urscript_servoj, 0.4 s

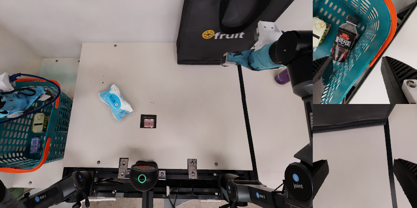R joints -2 96 -90 -1 66 6, 410 -299 339, 37 -3 -93, -10 -100 -1, 94. L joints 32 89 -64 -6 57 2, 284 447 252, 23 5 -97, 53 -84 8, 69. Camera 118 -10 844, 28 2 -96, 1 -100 -1
servoj([-0.0366, 1.6814, -1.5638, -0.0243, 1.1598, 0.1067]) # right
rq_move(1) # right
servoj([0.5502, 1.5466, -1.1172, -0.0963, 1.0015, 0.0404]) # left
rq_move(69) # left

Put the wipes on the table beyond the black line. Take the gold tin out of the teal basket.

servoj([0.3285, 1.7000, -1.5672, -0.0253, 1.1797, 0.2024]) # right
servoj([0.7965, 1.7684, -1.0318, -0.0006, 0.6582, 0.6320]) # left
rq_move(70) # left
